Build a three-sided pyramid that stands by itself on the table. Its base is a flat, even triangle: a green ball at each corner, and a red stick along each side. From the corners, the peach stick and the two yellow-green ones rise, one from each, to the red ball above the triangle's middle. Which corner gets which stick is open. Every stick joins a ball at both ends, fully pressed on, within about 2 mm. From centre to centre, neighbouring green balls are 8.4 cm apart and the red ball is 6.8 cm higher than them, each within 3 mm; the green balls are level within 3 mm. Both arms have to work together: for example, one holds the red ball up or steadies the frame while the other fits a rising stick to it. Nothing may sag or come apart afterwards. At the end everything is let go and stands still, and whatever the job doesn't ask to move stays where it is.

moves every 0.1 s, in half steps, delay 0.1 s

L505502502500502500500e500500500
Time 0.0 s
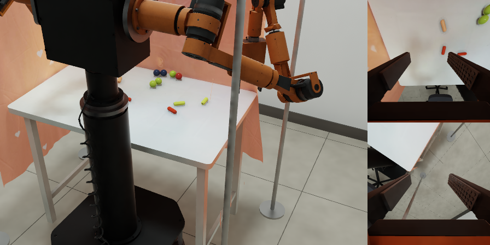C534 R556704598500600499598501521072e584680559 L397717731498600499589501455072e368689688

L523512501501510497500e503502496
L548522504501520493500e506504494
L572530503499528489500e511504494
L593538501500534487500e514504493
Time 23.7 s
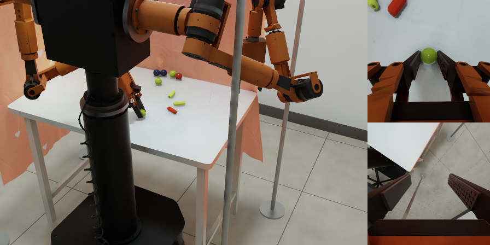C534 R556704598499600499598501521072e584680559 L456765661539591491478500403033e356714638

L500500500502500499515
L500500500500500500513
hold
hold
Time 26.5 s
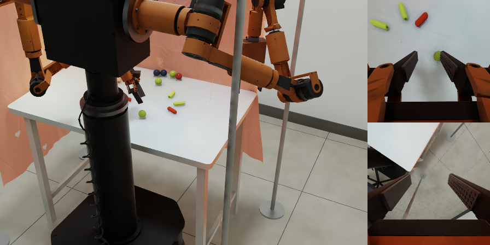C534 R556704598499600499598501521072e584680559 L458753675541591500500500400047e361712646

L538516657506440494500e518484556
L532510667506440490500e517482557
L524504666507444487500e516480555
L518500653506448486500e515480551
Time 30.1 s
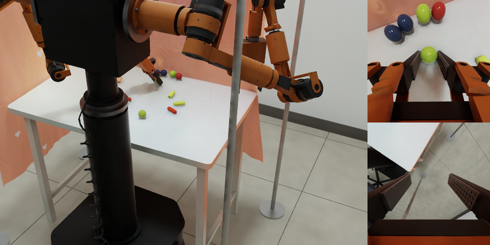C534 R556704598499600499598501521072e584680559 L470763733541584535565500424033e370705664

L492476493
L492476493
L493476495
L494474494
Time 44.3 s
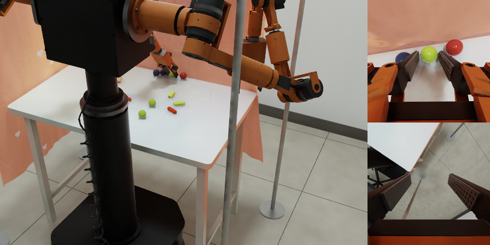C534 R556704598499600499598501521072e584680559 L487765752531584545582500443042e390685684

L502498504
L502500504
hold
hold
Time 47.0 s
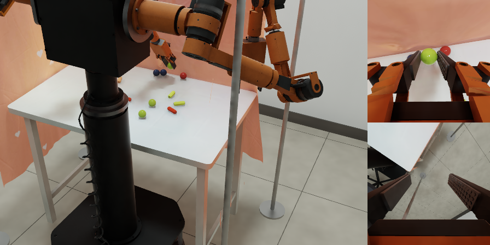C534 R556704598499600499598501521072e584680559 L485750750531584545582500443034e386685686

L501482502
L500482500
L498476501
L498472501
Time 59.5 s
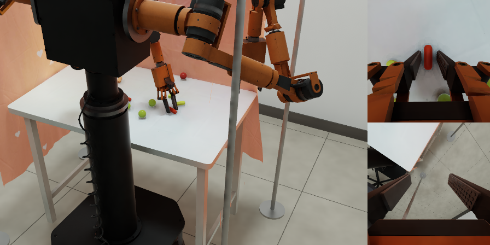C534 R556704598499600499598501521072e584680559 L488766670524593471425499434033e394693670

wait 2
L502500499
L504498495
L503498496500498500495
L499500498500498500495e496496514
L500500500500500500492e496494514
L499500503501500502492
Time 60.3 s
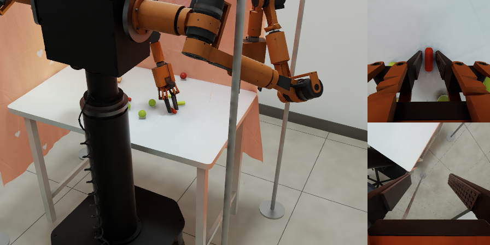C534 R556704598499600499598501521072e584680559 L488766670525593471425500434026e394693670

L500500500500500500492
L499500498500500500492
L499500498500500500492
L500500500500500500492
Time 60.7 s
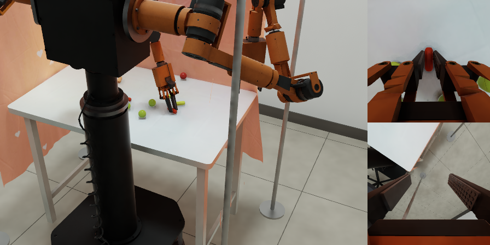C534 R556704598499600499598501521072e584680559 L489765670525593472425500434017e394692671

L500500500500500500495
L500502500500500500495
L497490504500500500506
L494478506
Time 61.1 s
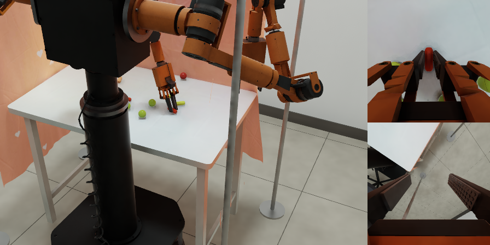C534 R556704598499600499598501521072e584680559 L488765670525593472425500434017e394692672

L494474506
L495474507e493486529
L495474507e492486532
L495474507
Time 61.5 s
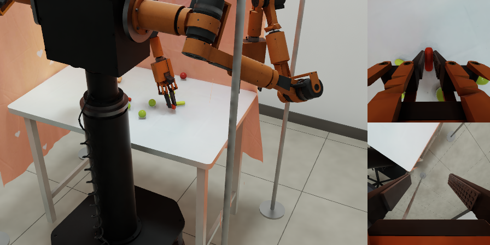C534 R556704598499600499598501521072e584680559 L487759672525593472425500434017e393691674

L496474505
L497476504
L498474501
L500472500
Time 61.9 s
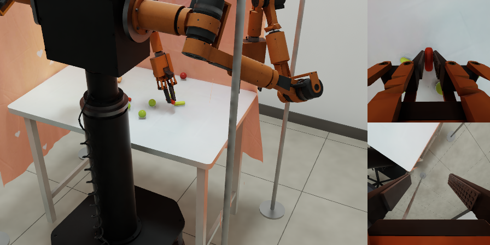C534 R556704598499600499598501521072e584680559 L487754672525593472425500434017e392689677

L500472500e500486518
L502472499e501486520
L500482500
L500482500
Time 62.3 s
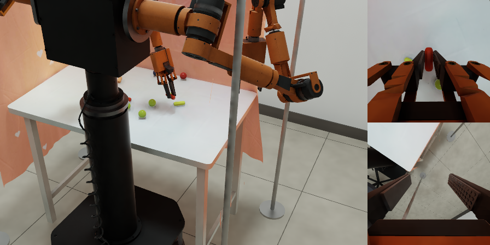C534 R556704598499600499598501521072e584680559 L487748672525593472425500434017e392687680

L500476500
L500472500
L500472500
L500482500
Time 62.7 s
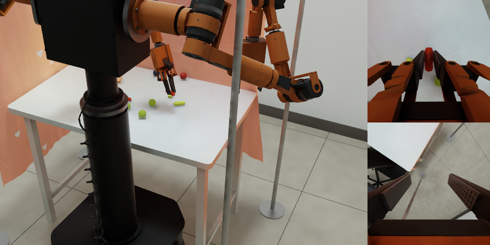C534 R556704598499600499598501521072e584680559 L487743672525593472425500434017e393686681

L498494501
hold
hold
hold
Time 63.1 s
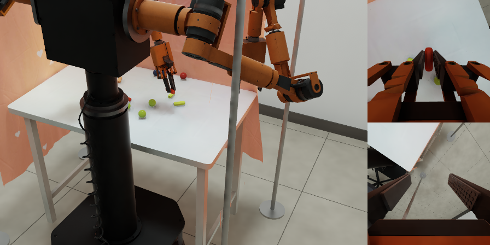C534 R556704598499600499598501521072e584680559 L487742672525593472425500434017e392687680

hold
L497502499500496500500e497506495
L487508500500482500500e482528478
L472514503501466502500e463552456
L455520508502452499500e448568437
L440518516502442499500e435574424
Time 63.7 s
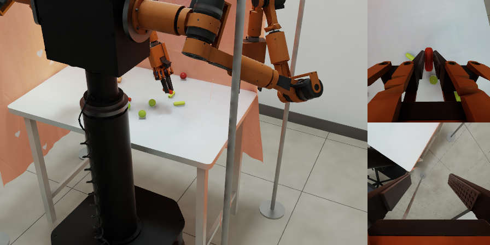C534 R556704598499600499598501521072e584680559 L482744673531593479443501418017e387694673

L425516521500436500500e432568418
L422510523497438499500e435556419
L428508522497450499500e446542431
L453506514500468500500e466524457
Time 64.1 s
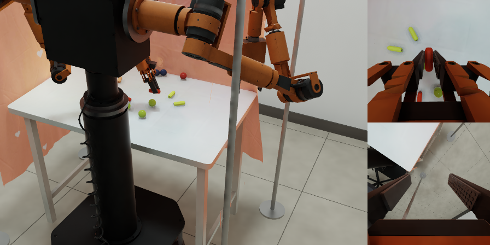C534 R556704598499600499598501521072e584680559 L467746678538592494483500401017e375706659

L480504504500488500500e484510483
L496502500
hold
hold
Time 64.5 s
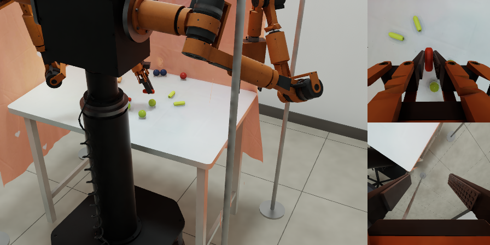C534 R556704598499600499598501521072e584680559 L464746679538593496489500401017e370709653

hold
L480522506500486500500e478510480
L441562517500462500500e437528441
L428572518498460501500e428528432
L458540506499482503500e462512463
L491508500
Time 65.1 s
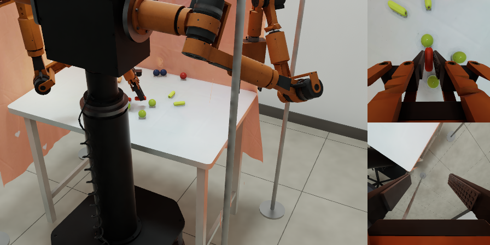C534 R556704598499600499598501521072e584680559 L453757682537593503510500401017e362712646

hold
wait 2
L501506502
L501510502
L503510501
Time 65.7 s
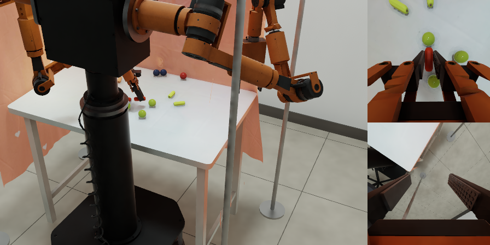C534 R556704598499600499598501521072e584680559 L454758682537593504510500401017e362712645

L503508501
L501508502
L501508502
L502506499e489500508
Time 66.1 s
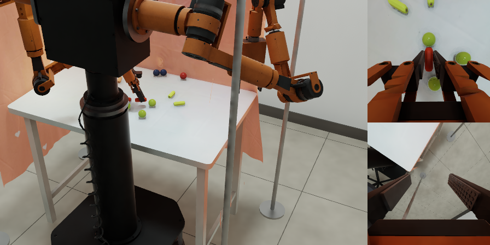C534 R556704598499600499598501521072e584680559 L455759682538593504510500401017e361712645

L502506499499498498500e489500510
L500506500
L500506500
L500504500
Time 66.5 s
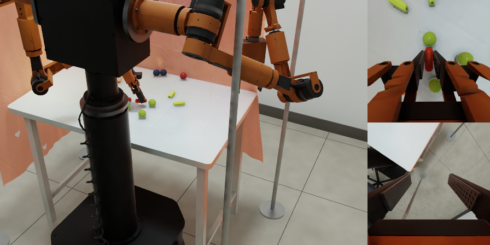C534 R556704598499600499598501521072e584680559 L455760683538592504511500401017e360712646

L500504500
L500504500
L500504500
L500504500
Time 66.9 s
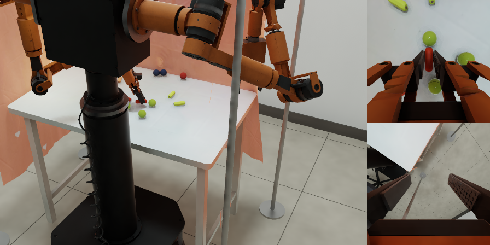C534 R556704598499600499598501521072e584680559 L455761683538592504511500401017e360712646

L500504500
L500504500
L500506500
L500506500
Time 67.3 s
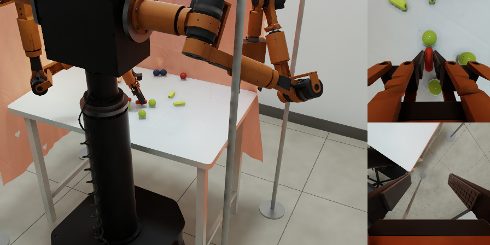C534 R556704598499600499598501521072e584680559 L455762683538592504511500401017e359712646

hold
hold
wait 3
R503498505503502501500e500500500
R508490519506506503500e499500503
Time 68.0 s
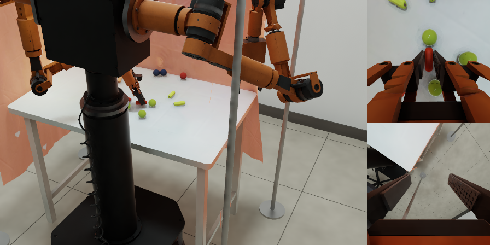C534 R557703598499600500598501521072e584680560 L455762683538592504511500401017e359712646

R515478537513512507500e498498508
R525466555519518510500e498498513
R536454567524524512500e497498515
R549446571529528516500e495498516
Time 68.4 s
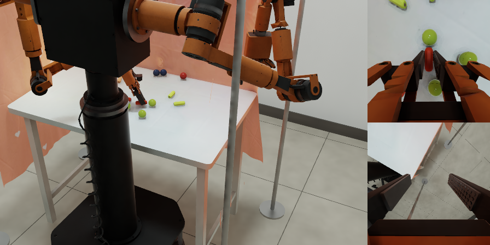C534 R562697609493599513599505509072e583680562 L455762683538592504511500401017e359712646

R562438571533532519500e493498517
R576432566532536522500e494496519
R587430558533538523500e496494518
R599436545534538525500e495494516
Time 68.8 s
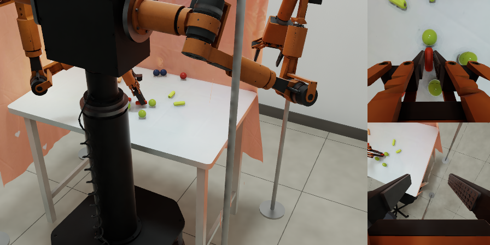C534 R577683623486591540597521487072e582679565 L455762683538592504511500401017e359712646

R605444532533538528500e495496516
R609454517530536532500e495494516
R607468505528534531500e496494514
R601484494526532532500e497496511
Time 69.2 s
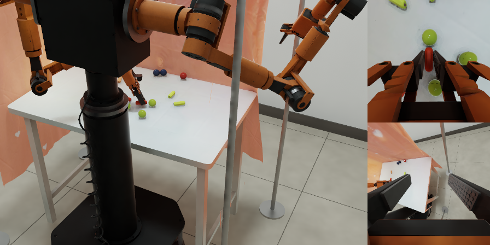C534 R600672627482575563584546470072e581678568 L455762683538592504511500401017e359712646

R592498485523528531500e496496509
R581510482520526530500e496496509
R568518482518522529500e498498508
R552526484516516526500e498498505
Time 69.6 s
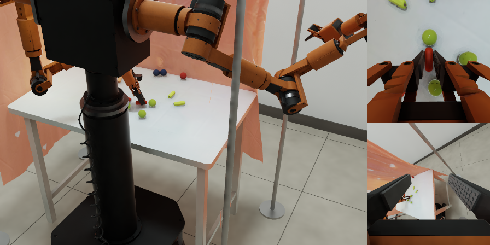C534 R618673624480560578565567465072e581677570 L455762683538592504511500401017e359712646

R540526486514512522500e497500504
R530524489510510519500e499500503
R520520491507508514500e499500503
R510512497504504507500e498502501
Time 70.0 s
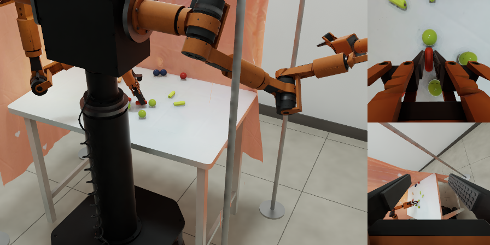C534 R625678621479550584553578466072e580677571 L455762683538592504511500401017e359712646

R502504499e498500501
hold
hold
hold
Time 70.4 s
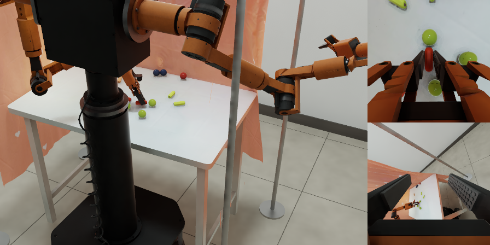C534 R625679621479550584552579466072e580677571 L455762683538592504511500401017e359712646

hold
R502502499501500502500e500500500
R508510498503502505500e500500500
R513518495506504511500e498500501
R515528494508506516500e498500501
R514538493511508521500e496502502
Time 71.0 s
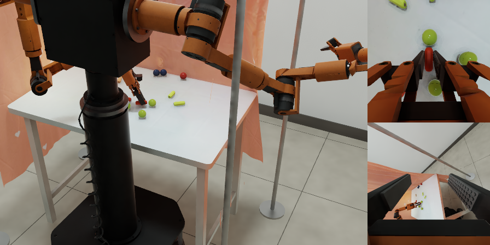C534 R628682620477545587545584469072e580677571 L455762683538592504511500401017e359712646

R512548493515508524500e496502502
R506556499516506526500e498500501
R498560505518504529500e498502501
R488562511520502530500e499502498
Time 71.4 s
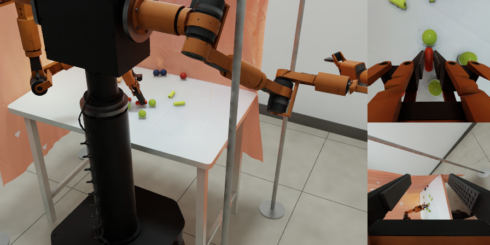C534 R629694620474529592527594478072e580677571 L455762683538592504511500401017e359712646

R474560518522500529500e497504499
R463556529524496528500e496506497
R455548535526494527500e495508496
R449536541527494524500e494510497
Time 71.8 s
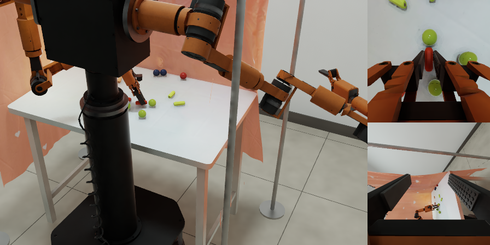C534 R622706625468507595507600495072e579678571 L455762683538592504511500401017e359712646

R445524545528494519500e493510499
R442512549528492515500e493510499
R446502547529492512500e492512498
R450492542527494508500e492512498
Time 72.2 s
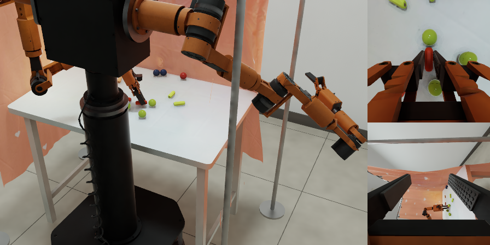C534 R610709635463483592496599516072e578680570 L455762683538592504511500401017e359712646

R456486537523496506500e490512503
R462484531522496504500e492510502
R470484525519498501500e495508498
R480486517512500501500e495506503
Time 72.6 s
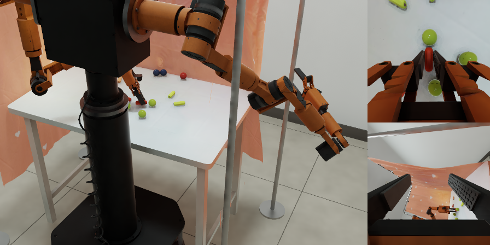C534 R602706642462468587493595531072e576682569 L455762683538592504511500401017e359712646

R489492510507500501500e498504501
R496498505e502502492
hold
hold
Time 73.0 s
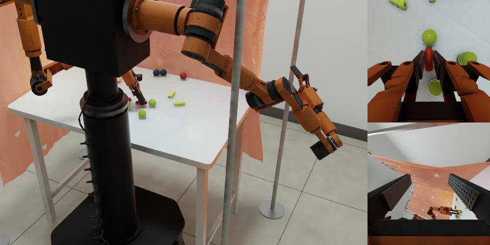C534 R600705643461465585492593535072e575683570 L455762683538592504511500401017e359712646

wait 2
R499510503496500500500e499502498
R500538513488502502500e491510496
R499578523478506505500e482520491
R495616530467510506500e469528494
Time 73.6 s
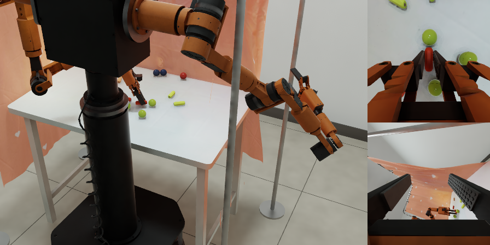C534 R601713646464473589492596526072e573685569 L455762683538592504511500401017e359712646

R493646529457512509500e459536495
R486670521453514509500e451540489
R480688509450514508500e448542482
R473698496448516509500e444542480
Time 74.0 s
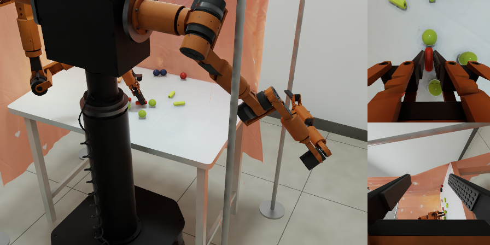C534 R599748651475503597486599494072e564693566 L455762683538592504511500401017e359712646

R467698481448518509500e438542481
R460690467451516510500e439540478
R454674456455516510500e446534474
R456650451462514509500e446530479
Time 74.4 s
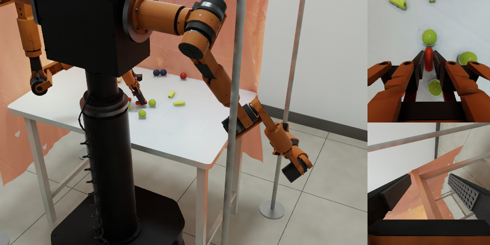C534 R593788645486536592476589462072e553700562 L455762683538592504511500401017e359712646

R457622453467512506500e456524480
R468588460475510504500e460518485
R475552475486504503500e481510490
R492520489e498502496
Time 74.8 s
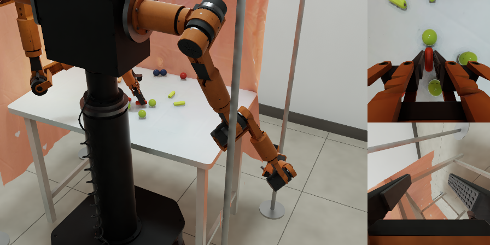C534 R585808636490552585470580448072e546704559 L455762683538592504511500401017e359712646

R499504498
hold
hold
hold
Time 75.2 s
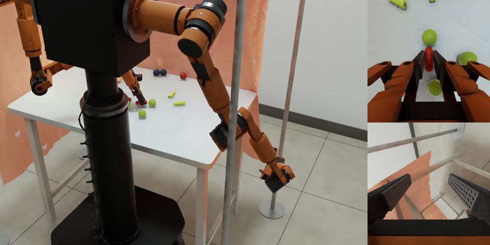C534 R585808636490552585469580448072e545705558 L455762683538592504511500401017e359712646

R497510495497502499500e496502497
R485536481489504501500e485506492
R466570461480506504500e475510486
R449602434472510506500e464514478
R433620411465514507500e451518472
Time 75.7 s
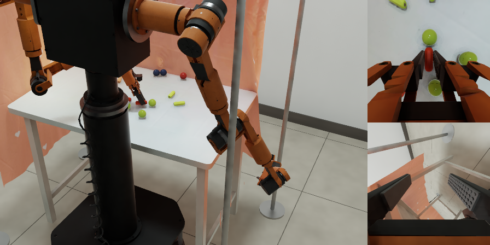C534 R580821628493563578465572439072e539707555 L455762683538592504511500401017e359712646

R417632390459518508500e438520467
R401634369455518508500e430518462
R387628351452518507500e427516460
R380614337452518507500e426512458
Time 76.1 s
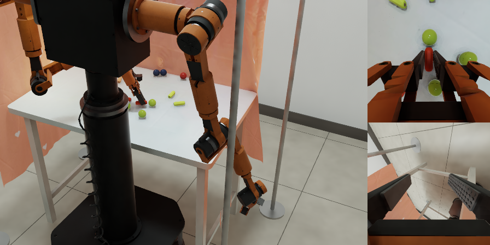C534 R561849602499584554453547425072e527710548 L455762683538592504511500401017e359712646

R375596333454518506500e427508460
R379576335456516503500e431504460
R387556347461512503500e437500463
R404538365467510502500e450498470
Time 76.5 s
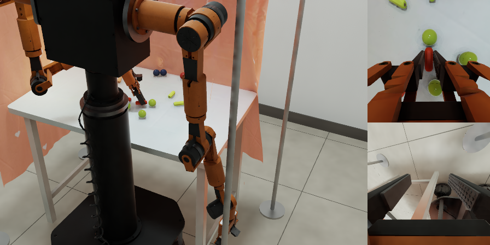C534 R536866567500597524442520421072e513712540 L455762683538592504511500401017e359712646

R427522401476508501500e461498478
R453510441485504501500e475498486
R483504477e490500494
R498500496
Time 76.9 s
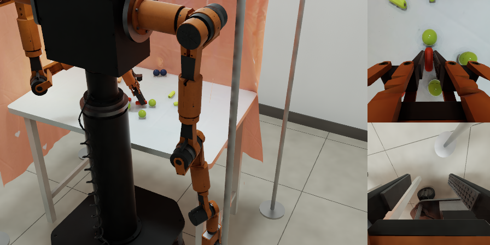C534 R526870553500599512439510421072e507711537 L455762683538592504511500401017e359712646

hold
hold
hold
hold
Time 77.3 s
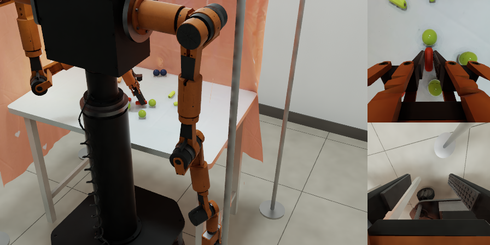C534 R526869553501599512439510422072e506711536 L455762683538592504511500401017e359712646

hold
R498500496500498500500e499500498
R496498484499490498500e492500493
R495496469496480497500e483498489
R492494459494470497500e474496484
R487490455494460497500e466494479
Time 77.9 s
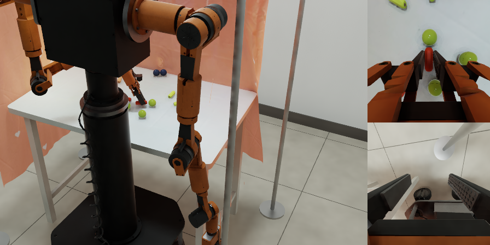C534 R526869548501600510451509414072e503711534 L455762683538592504511500401017e359712646

R483486455492452498500e456492473
R478480458492444498500e450488470
R470474468492438498500e442486467
R458468481493436499500e439482462
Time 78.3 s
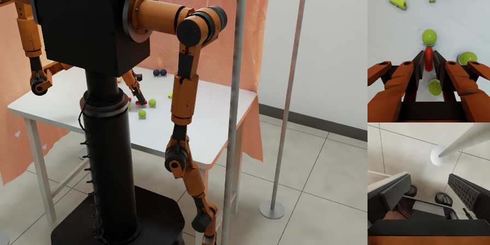C534 R522864540501600504488504401072e493709528 L455762683538592504511500401017e359712646

R448462496494434501500e438478460
R437458509495434503500e437474458
R425452524496432502500e437470458
R417446535499434503500e438466456
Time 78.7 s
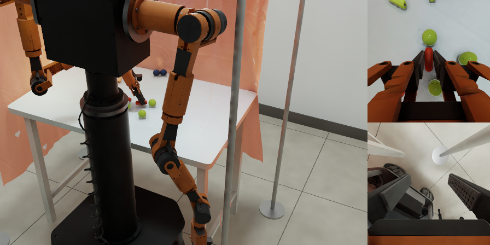C534 R509856543499600500537501407072e480703520 L455762683538592504511500401017e359712646

R406440545501438502500e441464457
R403436551503444501500e446462458
R398432556504448503500e451462463
R402430554505454502500e457464466
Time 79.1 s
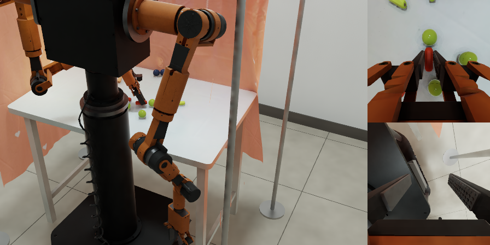C534 R489842553498600501572503431072e469696512 L455762683538592504511500401017e359712646

R408432553507462501500e461466469
R416438547506470499500e468470474
R431446541506476499500e475474479
R450458529504482500500e483482484
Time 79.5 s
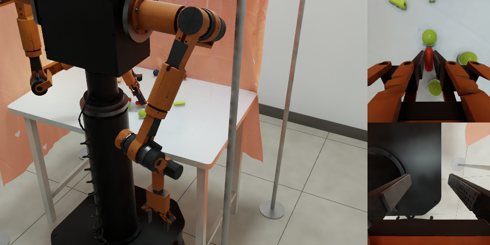C534 R472829564497600506586505449072e462691507 L455762683538592504511500401017e359712646

R472474515503490501500e489488492
R489490506e495496496
hold
hold
